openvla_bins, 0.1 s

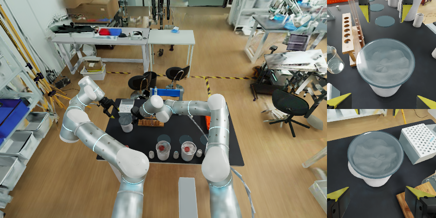R -241 92 1394, -53 39 75, 37 -69 62, 75. L -410 43 1438, 53 70 47, -37 70 -62, 76. Camera 1269, 0 -67 -75

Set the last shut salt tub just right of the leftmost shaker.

128 129 129 128 128 128 228 128 129 128 128 128 128 230
